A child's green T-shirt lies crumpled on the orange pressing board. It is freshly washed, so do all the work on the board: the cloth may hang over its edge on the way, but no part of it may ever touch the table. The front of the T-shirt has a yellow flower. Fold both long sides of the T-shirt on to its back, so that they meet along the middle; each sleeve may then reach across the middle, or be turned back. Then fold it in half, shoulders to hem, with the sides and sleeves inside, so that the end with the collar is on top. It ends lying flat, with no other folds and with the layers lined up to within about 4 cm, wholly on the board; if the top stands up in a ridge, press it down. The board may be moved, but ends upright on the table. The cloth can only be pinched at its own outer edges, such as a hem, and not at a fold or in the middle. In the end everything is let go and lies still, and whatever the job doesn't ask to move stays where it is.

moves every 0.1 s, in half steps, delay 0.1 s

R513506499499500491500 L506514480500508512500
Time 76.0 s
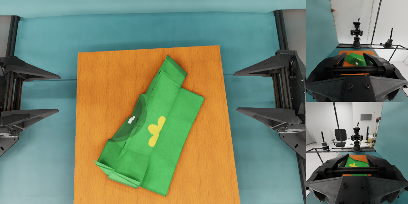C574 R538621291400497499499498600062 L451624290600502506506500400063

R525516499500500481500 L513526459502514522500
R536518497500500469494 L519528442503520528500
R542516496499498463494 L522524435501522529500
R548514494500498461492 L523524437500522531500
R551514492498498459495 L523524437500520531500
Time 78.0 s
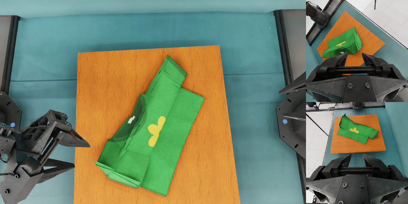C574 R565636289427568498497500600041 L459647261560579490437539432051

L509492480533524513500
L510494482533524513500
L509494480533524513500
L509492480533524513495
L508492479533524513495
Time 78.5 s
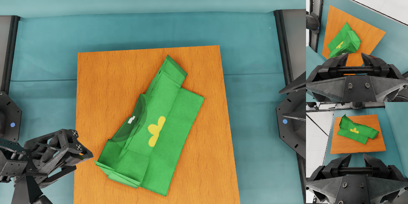C574 R565636289427568498497500600041 L460649258548588503421545458046

L510496478533524513495
L509502476533524513500
L511516475532524514500
L511522472526522512500
L510516478519514507500
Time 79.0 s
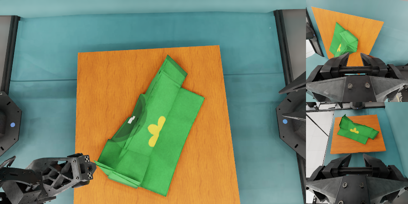C574 R565636289427568498497500600041 L461655254538591518410541485042

L509512480515510505500
L510506482511508503500
L509504483508508502500
L508500486507508500500
L508498486505506501500
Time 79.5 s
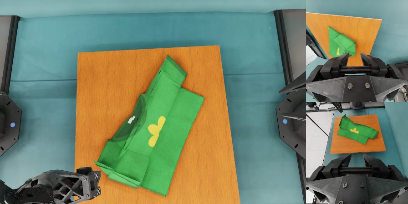C574 R565636289427568498497500600041 L462660251534591525407536494042

L508498486504506500500
L508498486504506500500
L508498486504506500500
L506492487
L505486490
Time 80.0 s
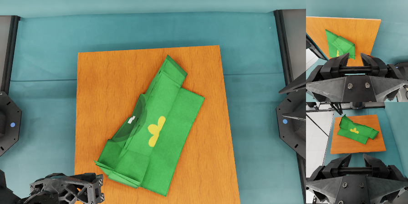C574 R565636289427568498497500600041 L463663250531591529406533500042

L505482492
L505482492
L505482492
L505482492
L503484493
L502488496
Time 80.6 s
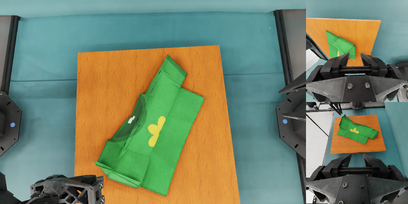C574 R565636289427568498497500600041 L463663249532590528406533500042

L501490497
L502492499
L500494500
hold
hold
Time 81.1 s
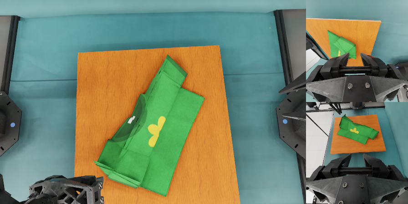C574 R565636289427568498497500600041 L463662249533590528406534500042

hold
hold
L509520506499498498500
L515534510
L513540513
L508546525500496504500
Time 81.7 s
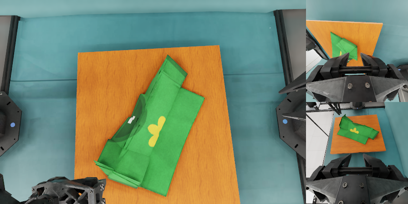C574 R565636289427568498497500600041 L465663248536590525407537500042

L505544527500496504500
L503542528500496504500
L501536525503496505500
L498534524503496505500
L498532527503496505500
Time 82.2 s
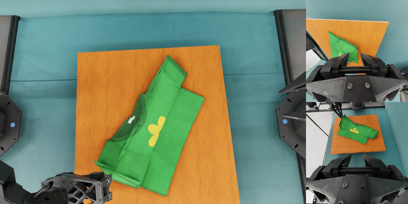C574 R565636289427568498498500600041 L467667250536590525407538499042

L496530528503496505500
L497530530503496505500
L495528526503496505500
L495526519503498505500
L493522516504498507500
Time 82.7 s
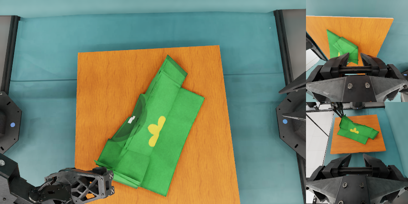C574 R565636289427568498498500600041 L468668253537590525408538499042

L494522513504498507500
L494520513503498505500
L492520514503498505500
L496514512
L497510507502498503460
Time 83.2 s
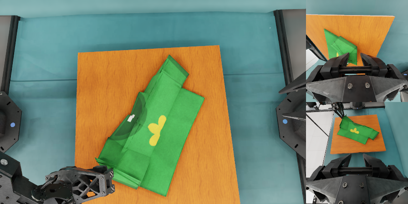C574 R565636289427568498498500600041 L467670254535590526407536498042

L498506504501500502460
L499502503500500500473
L498500501500500500489
L500498500500500500489
L500498500500500500489
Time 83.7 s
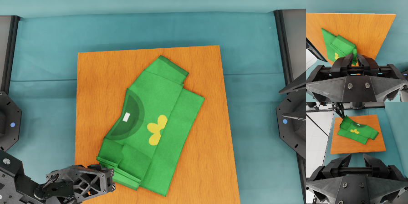C574 R565636289427568498498500600041 L467671255534590526407536498012

hold
hold
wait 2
L501470502495498499490
L501438502488496496490
L505402504479494492490
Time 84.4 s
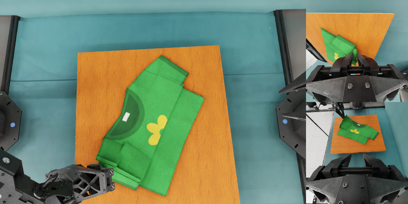C574 R565636289427568498498500600041 L466669255532591525406534497012

L508380502472494489490
L508368502469492488490
L507362503465490488490
L508358505460490484490
L507358508457490484490
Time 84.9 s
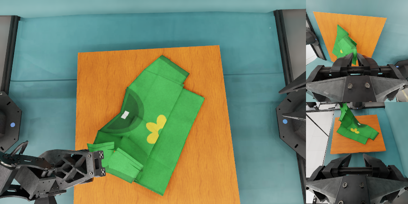C574 R565636289427568498498500600041 L466646257536593510408538486012

L507360508456488485490
L506358510454488486490
L505358509453490484490
L505358511453490484490
L504358507455490483490
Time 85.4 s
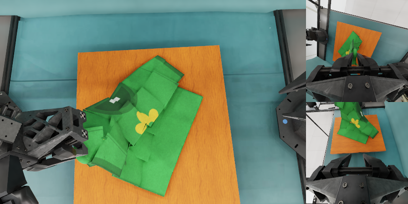C574 R565636289427568498498500600041 L467615261546587481415537464012

L503358510456490485490
L502356508456490485490
L502354508458492485490
L501358506461492486490
L505362504461492489490
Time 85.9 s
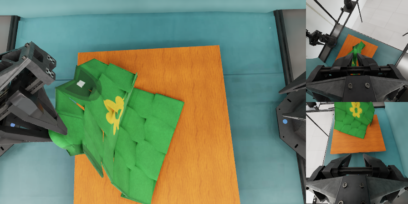C574 R565636289427568498498500600041 L467585264556573461422532446012

L505364504461494489490
L508362505461494489490
L503368501462494488490
L499374494462494488490
L487388471465496488490
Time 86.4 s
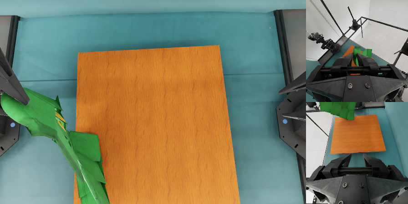C574 R565636289427568498498500600041 L467557266565555447428520433012

L478400452470496490490
L473420437476498491490
L472438423479500492490
L474452427481500493490
L469456425483500491490
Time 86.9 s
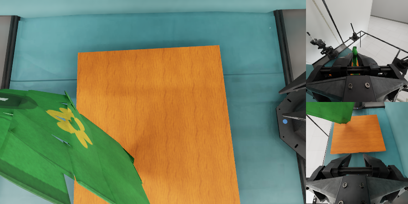C574 R565636289427568498498500600041 L462542255569542441433510427012

L464458421485500490490
L468464424488500491490
L473474421490502495490
L480484421490500495490
L479484426490500495490
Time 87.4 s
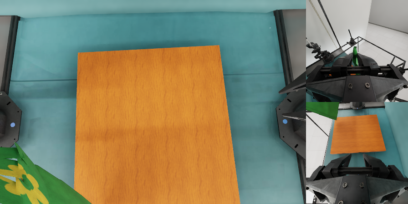C574 R565636289427568498498500600041 L456536241572534439434506425012

L480490425491500496490
L483496422492500495490
L486500427493502497490
L488506426493500497490
L494512429493498497490
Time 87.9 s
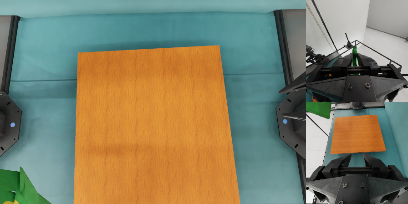C574 R565636289427568498498500600041 L451534226573528438435502424012

L494512436
L497522448
L503528458
L501526462
L494512475
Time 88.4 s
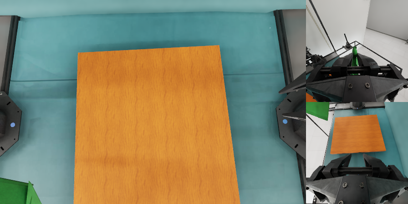C574 R565636289427568498498500600041 L451539215574527438435502424012

L493508481497502499490
L496510486
L493510485
L493510485
L492510486
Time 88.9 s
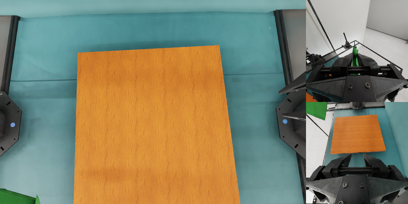C574 R565636289427568498498500600041 L451543213574528438435501424012

L493510485
L494506487500502500490
L494500490
L492498491
L497498490
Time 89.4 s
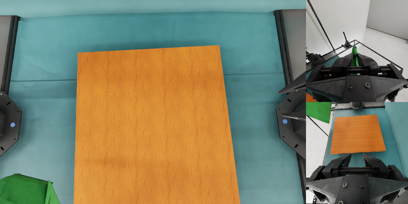C574 R565636289427568498498500600041 L451545212574529439435502424012

L497496490
L494496490
L496494493
L499498494
L502498496
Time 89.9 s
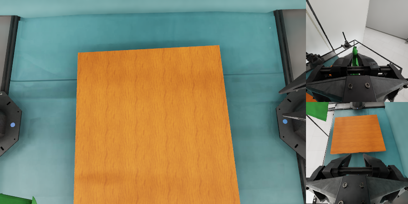C574 R565636289427568498498500600041 L450545212573528438435501424012

L501498497
hold
hold
hold
hold
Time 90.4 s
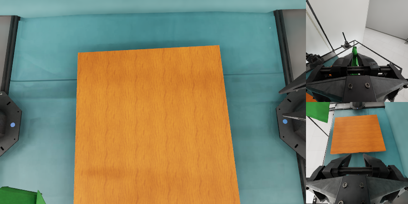C574 R565636289427568498498500600041 L451544211573528438435501424012

hold
hold
hold
hold
hold
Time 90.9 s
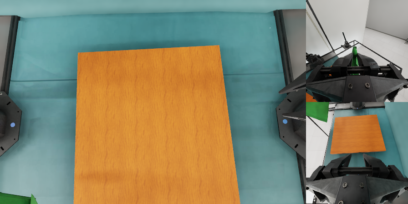C574 R565636289427568498498500600041 L451544211573528438435501424012

hold
hold
hold
hold
hold
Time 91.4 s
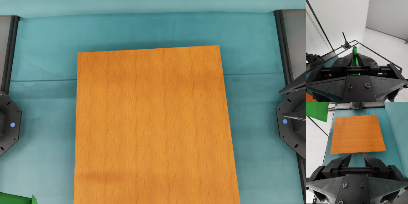C574 R565636289427568498498500600041 L451544211573528438435501424012

hold
hold
hold
hold
hold
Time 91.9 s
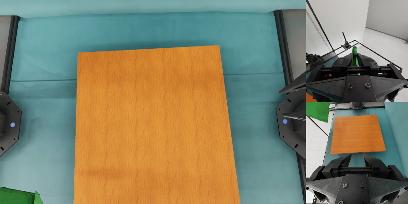C574 R565636289427568498498500600041 L451544211573528438435501424012

hold
hold
hold
hold
hold
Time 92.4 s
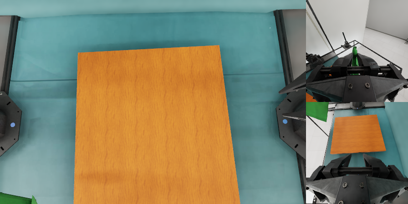C574 R565636289427568498498500600041 L451544211573528438435501424012

hold
hold
hold
hold
hold
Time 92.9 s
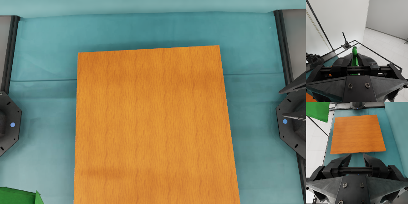C574 R565636289427568498498500600041 L451544211573528438435501424012

hold
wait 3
L505502520500498500490
L508502540500494500490
L514502566500486500490
L517502583502482499490
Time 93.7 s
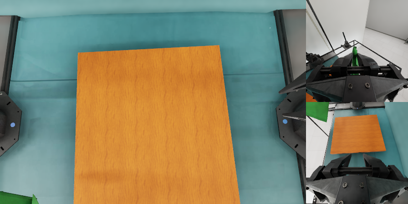C574 R565636289427568498498500600041 L451544214573528438436500424012

L521506588502480499490
L520510591503480501490
L515510563503486501490
L517512562503486501490
L516516570504484502490
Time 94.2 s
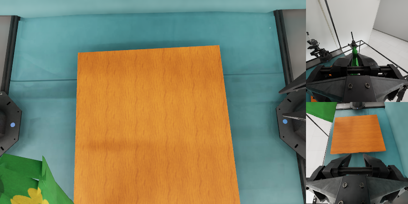C574 R565636289427568498498500600041 L454544230581527448445500416012

L516514558504486502490
L519522559504488502490
L522532566502488503490
L521530562502488503490
L522538559502492503490
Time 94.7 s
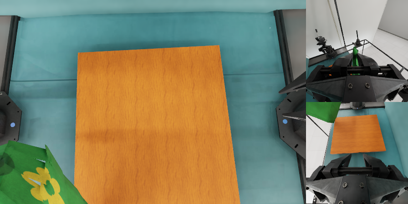C574 R565636289427568498498500600041 L457547243585528455453501412012

L523548557
L527554563500496504490
L527558563499494505490
L526562559499496505490
L526564559499498505490
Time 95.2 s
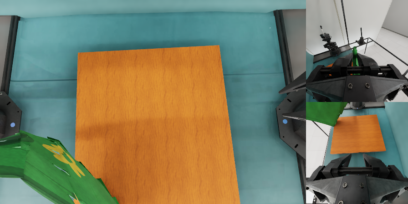C574 R565636289427568498498500600041 L462558256586531458455502411012

L520546544
L524544544499498505490
L529550543
L537560557499496505490
L553560557498494508490
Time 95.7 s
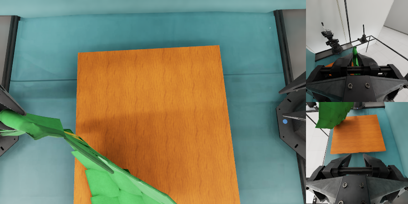C574 R565636289427568498498500600041 L466566265585532459456503410012

L563556551498496508490
L566552547498498508490
L569550545498496508490
L571542544500496507490
L573536540501498506490
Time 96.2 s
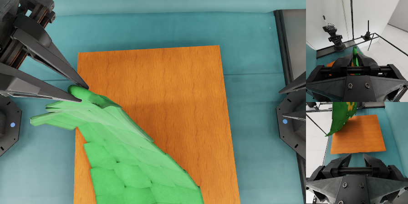C574 R565636289427568498498500600041 L479577275584537461458502409012

L551518530
L547518532499498503490
L552522536499496503490
L562532544
L544520534
